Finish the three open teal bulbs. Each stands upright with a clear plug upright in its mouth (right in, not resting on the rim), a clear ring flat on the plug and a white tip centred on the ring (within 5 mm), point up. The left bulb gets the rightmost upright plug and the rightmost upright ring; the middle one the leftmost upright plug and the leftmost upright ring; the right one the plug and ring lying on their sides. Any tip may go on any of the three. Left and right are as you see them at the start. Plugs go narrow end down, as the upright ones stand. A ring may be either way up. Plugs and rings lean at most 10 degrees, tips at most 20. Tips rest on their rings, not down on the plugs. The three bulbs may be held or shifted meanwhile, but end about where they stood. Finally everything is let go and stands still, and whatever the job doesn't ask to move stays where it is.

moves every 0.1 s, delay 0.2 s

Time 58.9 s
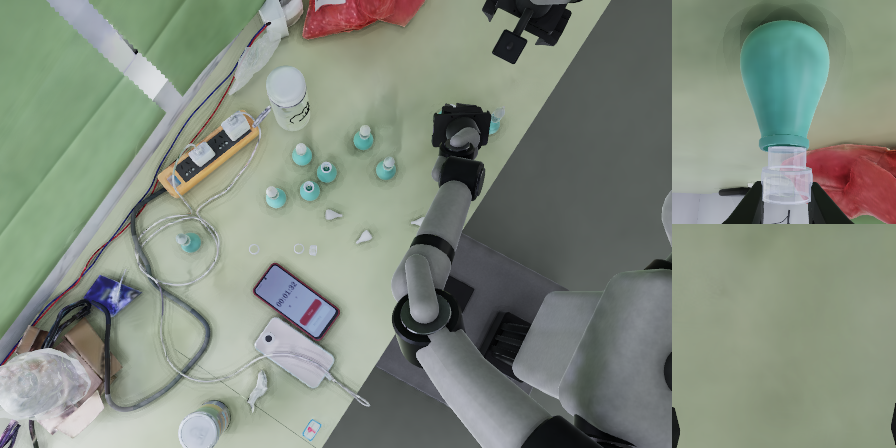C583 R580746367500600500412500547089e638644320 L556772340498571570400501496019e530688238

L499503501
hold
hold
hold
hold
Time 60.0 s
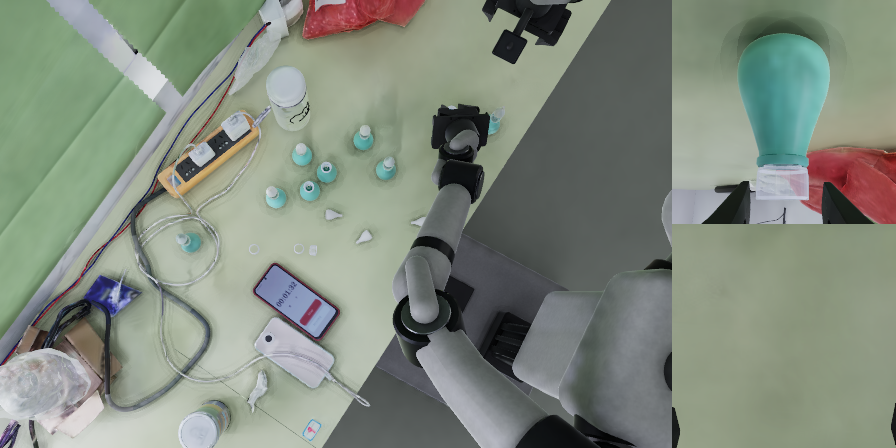C583 R580746367500600500412500547089e638644320 L555774341497570571400501494030e530689238

L499490493
L499482485
L491480469497493500500
L483482458494486500500
L477492452490481499500
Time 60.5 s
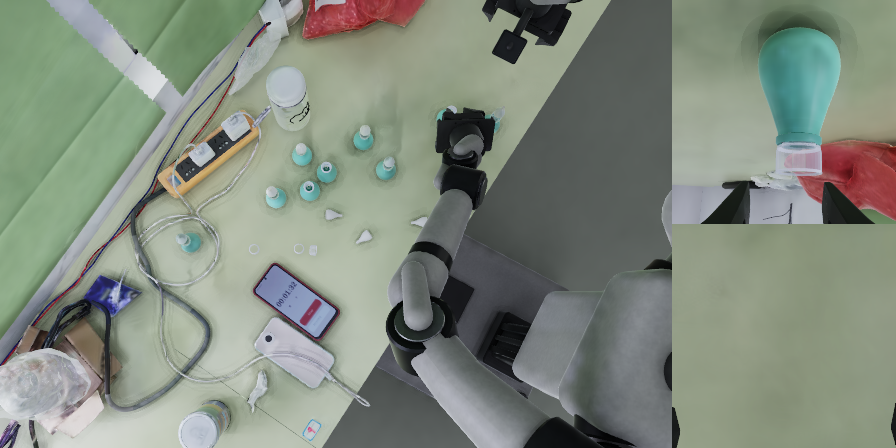C583 R580746367500600500412500547089e638644320 L557770336497571571400502494030e527687234

L471500453488476498500
L466503456488474496500
L465504458488475495500
L460504461489475494500
L459503462489475494500
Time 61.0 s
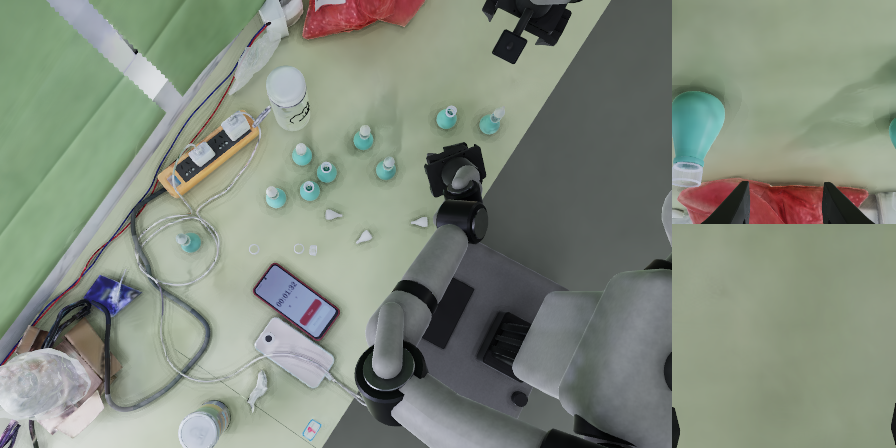C583 R580746367500600500412500547089e638644320 L545768314478583551409502458030e517682221

L459503463490475493500
L459503464491475492500
L457504464492475491500
L456504465492475490500
L455504466493476489500
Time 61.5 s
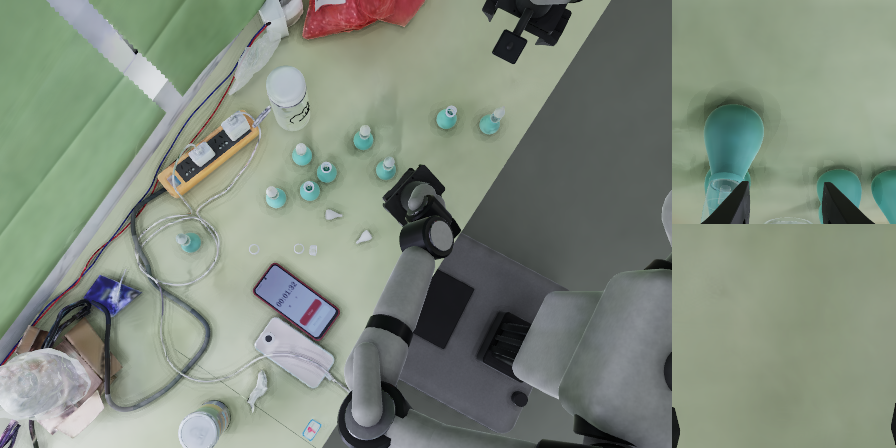C583 R580746367500600500412500547089e638644320 L525770296472593524436501424030e513680208

L454505466494476489500
L452507465494476489500
L452507468495477488500
L451506473496479489500
L451506477497480490500
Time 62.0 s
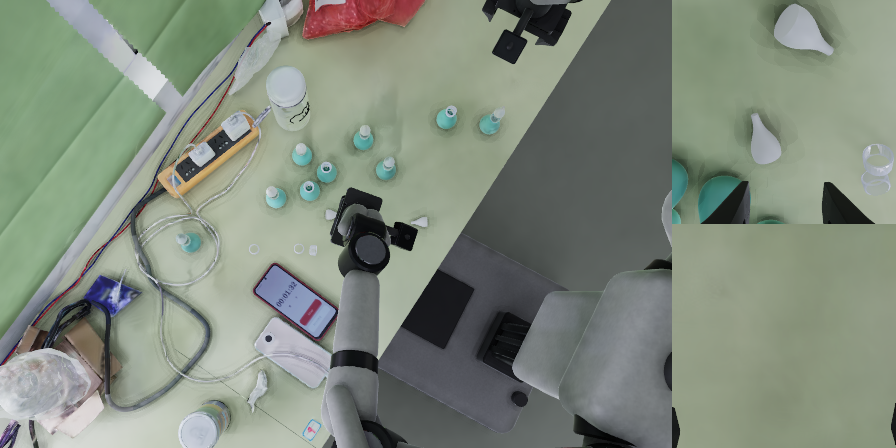C583 R580746367500600500412500547089e638644320 L502771281485599506473502404030e510679199

L462510483498484491500
L472514487499488492500
L490519494500495495500
L502520501501499497500
L506514504
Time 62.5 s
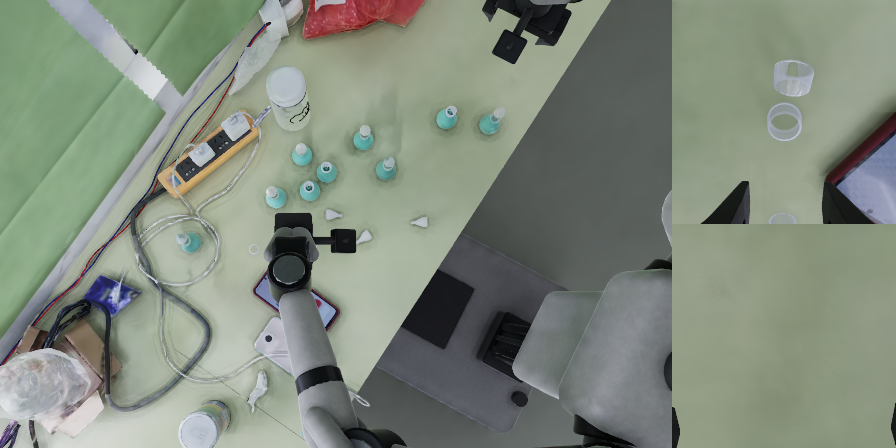C583 R580746367500600500412500547089e638644320 L480776271497600500503500400030e510682197

L504507503
L500501502
L500499503
L500499503
L500499503
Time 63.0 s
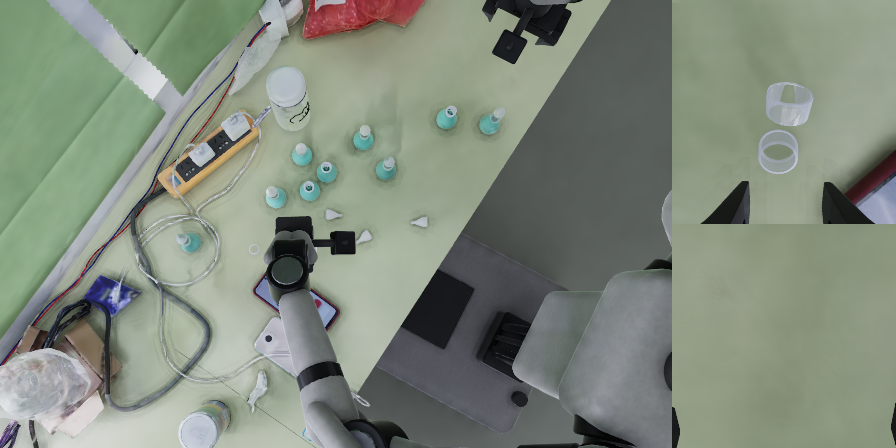C583 R580746367500600500412500547089e638644320 L481781270500600500504500400030e511685199

L500499503
L501499502
hold
hold
hold
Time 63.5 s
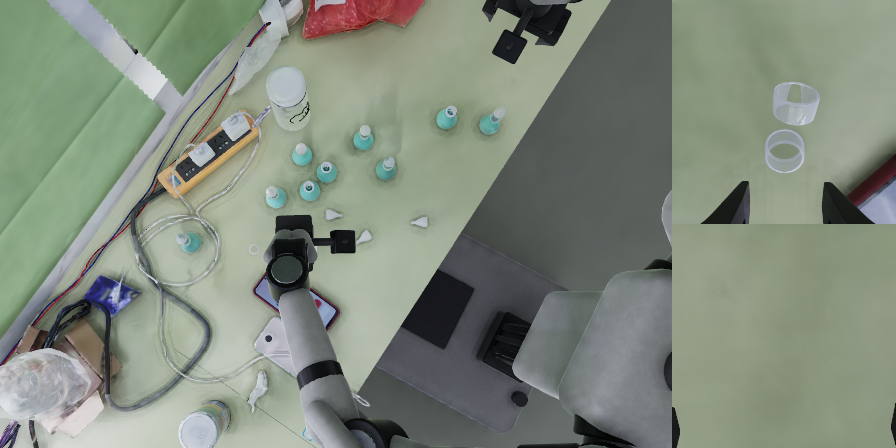C583 R580746367500600500412500547089e638644320 L481781271500600500503500400030e511685199

L500507500
L500512500
L501515500
L503510500
L502507501
L500506500
L500507499
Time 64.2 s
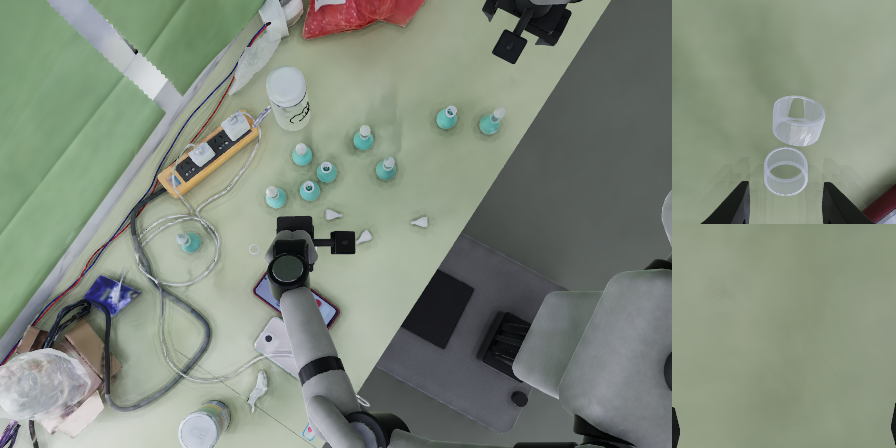C583 R580746367500600500412500547089e638644320 L481785271500600501503501400030e511688201

L501508499
L500507500
L501507500
L501507500
L501505500
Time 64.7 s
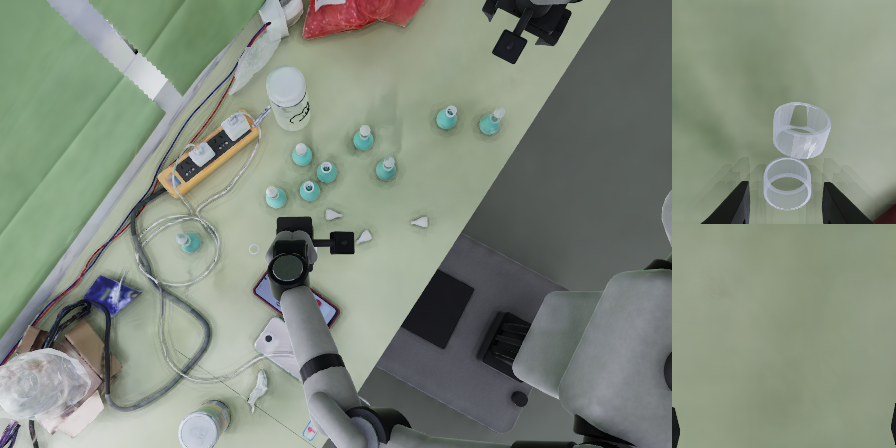C583 R580746367500600500412500547089e638644320 L481788271499600501503501400030e512689202

L501502500
hold
hold
hold
L500500500499500500480
L500500500499500500480
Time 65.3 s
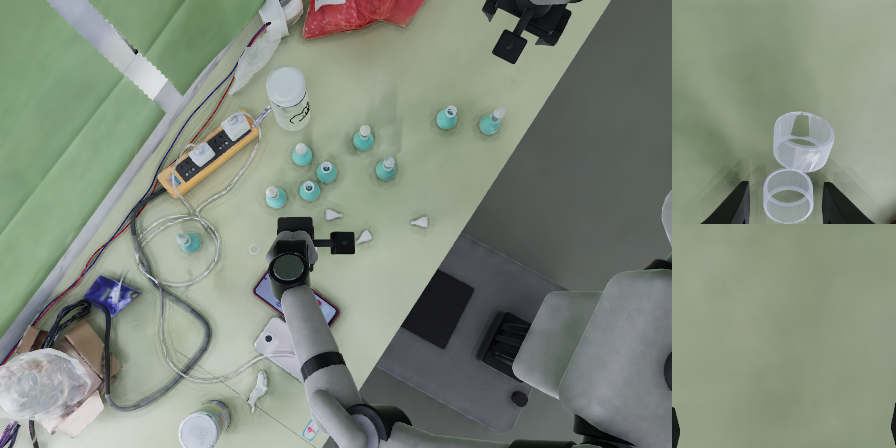C583 R580746367500600500412500547089e638644320 L481789271500600501503501400030e512690203

L500500500500500500489
L499500499500500500493
L499500499500500500493
L500500499500500500493
L500491499
L500481500
L503471510499496500490
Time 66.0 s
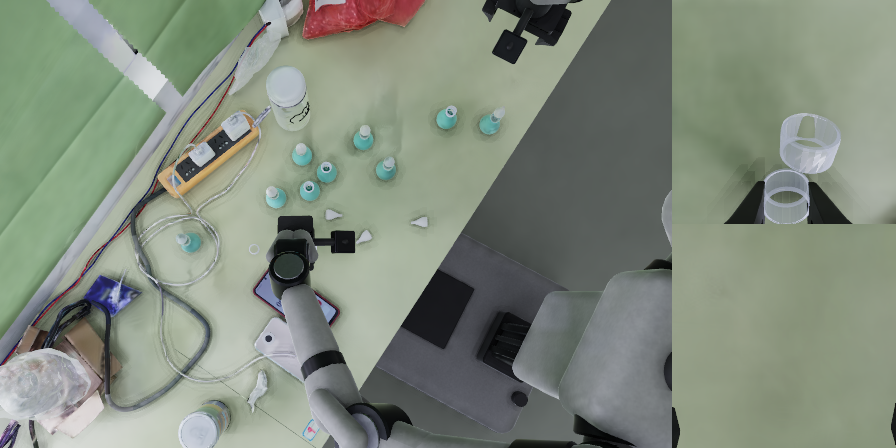C583 R580746367500600500412500547089e638644320 L481789272500600501503501400017e512689203

L502463521500491501490
L509462537500488501504
L513463545500485500500
L516465549501485499490
L516465548502487500490
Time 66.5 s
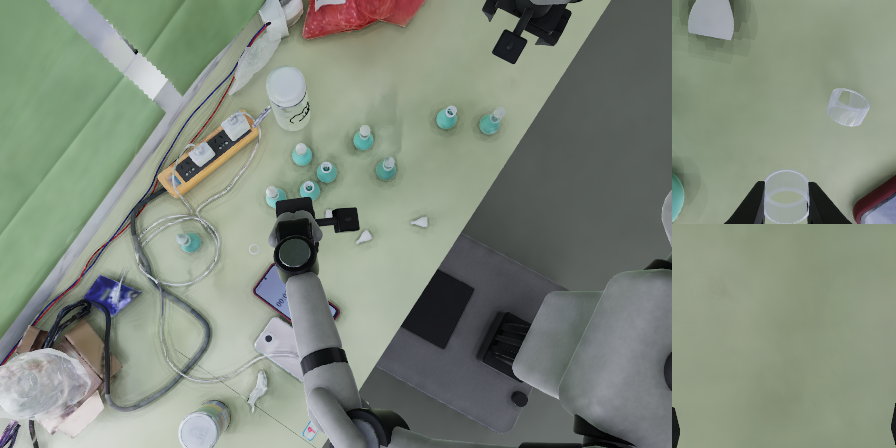C583 R580746367500600500412500547089e638644320 L483775280500600499517499401017e511685203

L511476537501490500504
L509485529500492499500
L503501516500495499490
L499513508
L496515502500498500504
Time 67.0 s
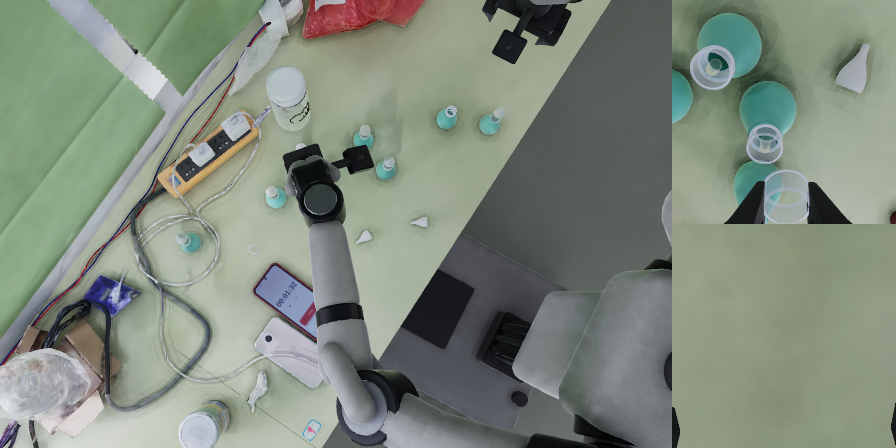C583 R580746367500600500412500547089e638644320 L489763299500600501535500406017e513683215

L500512501
L501505503500500500490
L500502504
L500502502501500500504
hold
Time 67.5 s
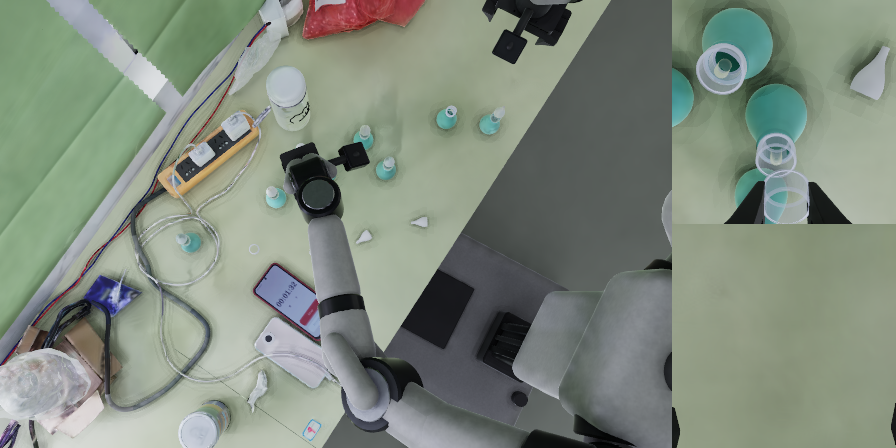C583 R580746367500600500412500547089e638644320 L487768299500600500537500407017e514685218

L500500501501500500490
hold
L500500501500500500504
L499503501
L499506500500500500490
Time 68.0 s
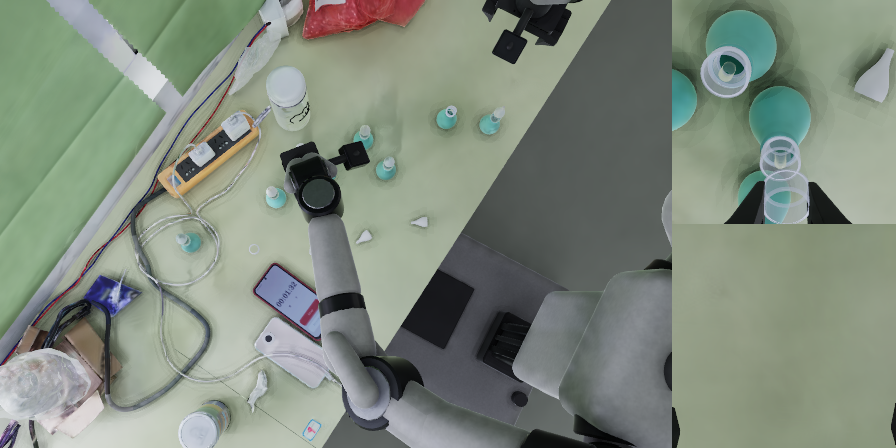C583 R580746367500600500412500547089e638644320 L487768300500600500537500407017e515685218

L499508500
L500507501500501500504
L499506501
L499505502500500500490
L499506501
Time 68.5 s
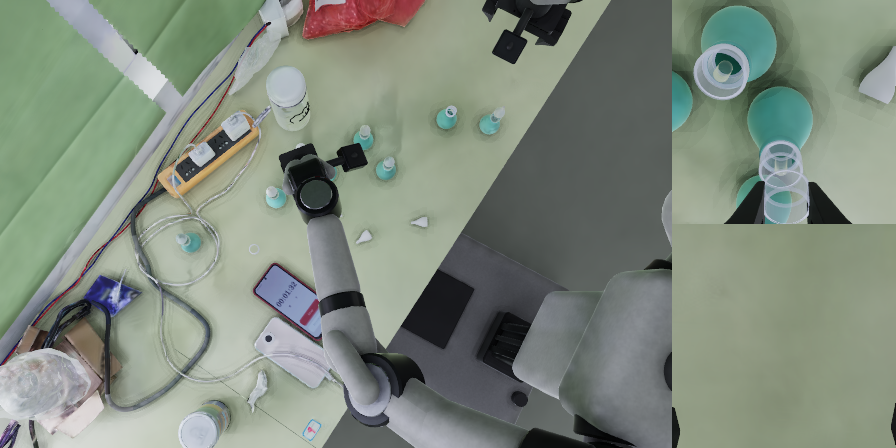C583 R580746367500600500412500547089e638644320 L486770300500600500537500407017e515686219

L500505501500500500504
L500503500
L500501500500500500490
hold
L500500500500500501504
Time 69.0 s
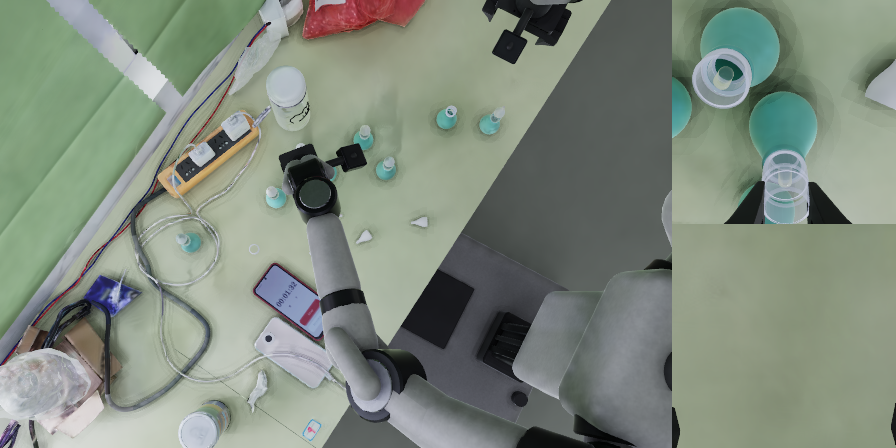C583 R580746367500600500412500547089e638644320 L486772300500600500537500407017e516687220

L499500500500500501515
L499500500500500500514
L500500500500500500511
hold
hold
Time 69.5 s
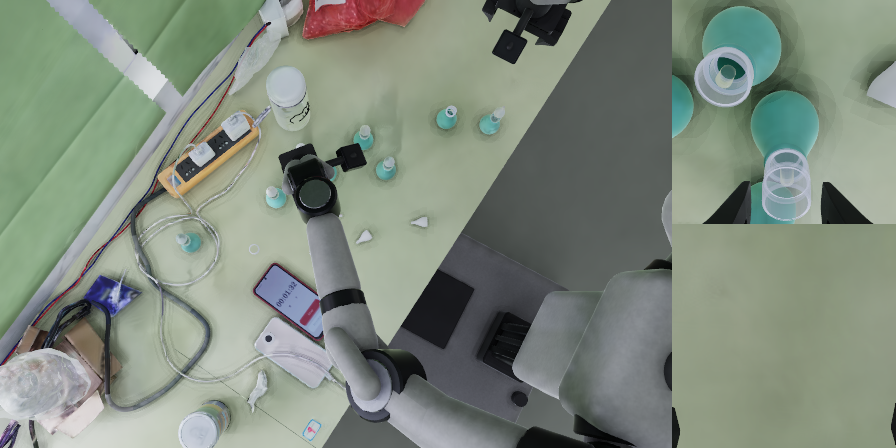C583 R580746367500600500412500547089e638644320 L486772300500600500537500407030e516687220

hold
L500491499
L499482497
L497475494
L491470491499500502500
L482485481498502505500
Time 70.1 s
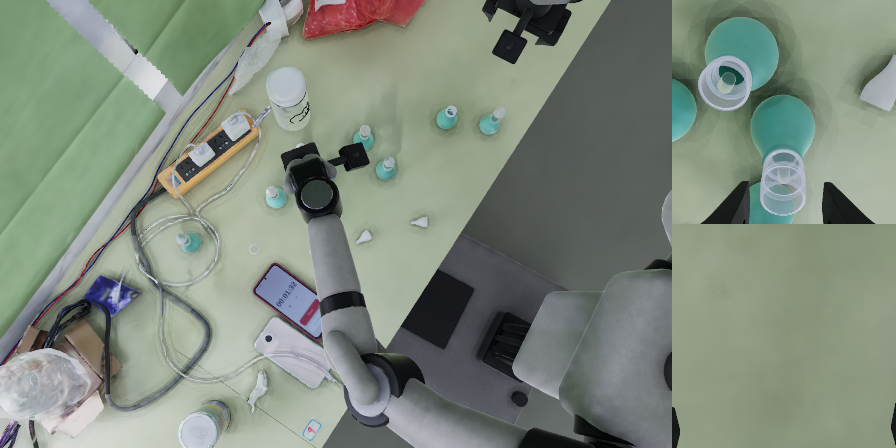C583 R580746367500600500412500547089e638644320 L487769300501600501536501407030e515686218

L476500471497504507500
L466508459496506509500
L461509453495508511500
L460512454496507512500
L461514458497507511500
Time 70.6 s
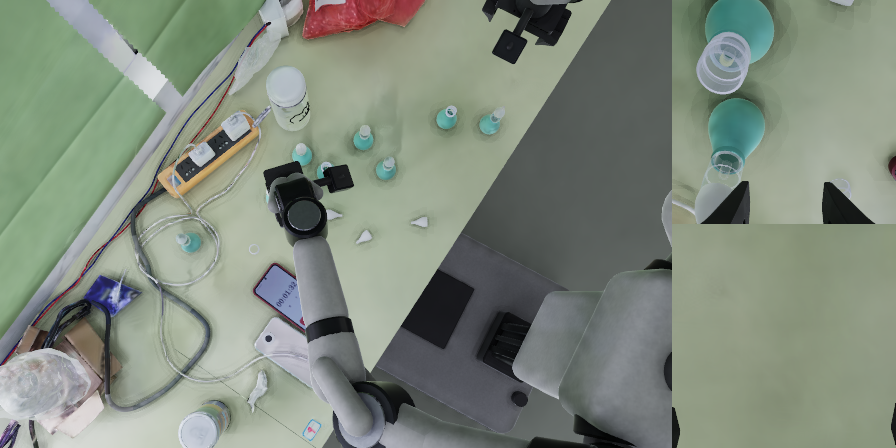C583 R580746367500600500412500547089e638644320 L476766288490599497530500405030e512681210

L472524469498506508500
L479531476498503505500
L490530487
L498526496
L501512505
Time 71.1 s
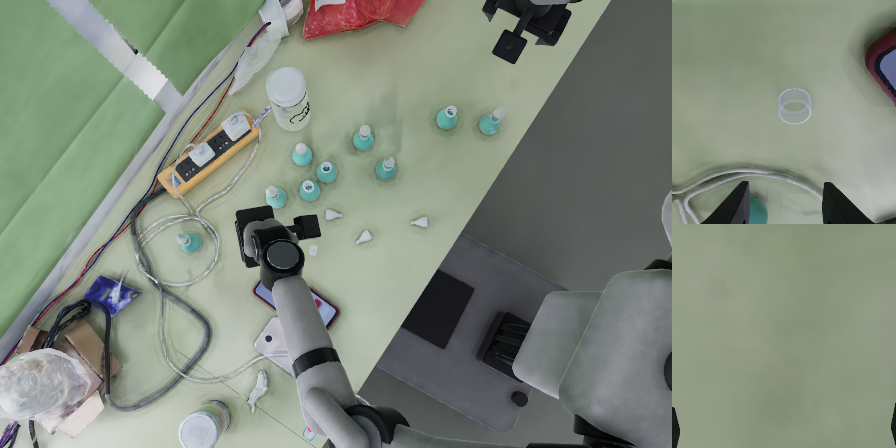C583 R580746367500600500412500547089e638644320 L459775271474596495521500402030e511682204

L502506504
L500501502
hold
hold
hold
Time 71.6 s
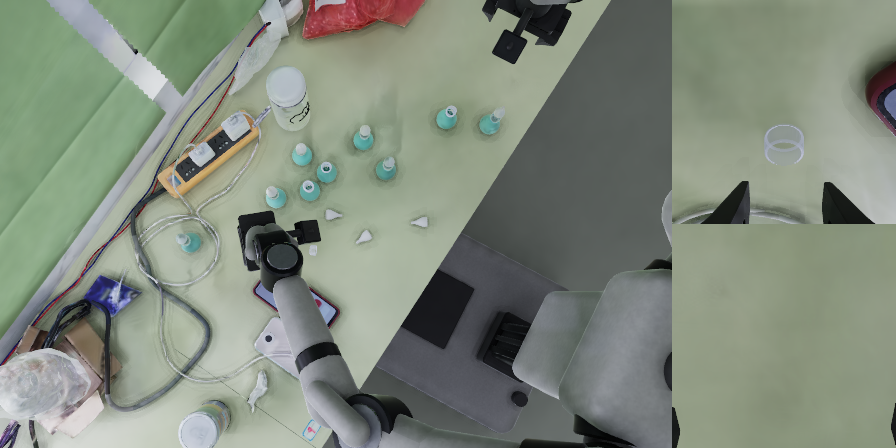C583 R580746367500600500412500547089e638644320 L460781271475597494521500402030e512685207

L497506500
L496512500
L498514500
L503511500
L502508501
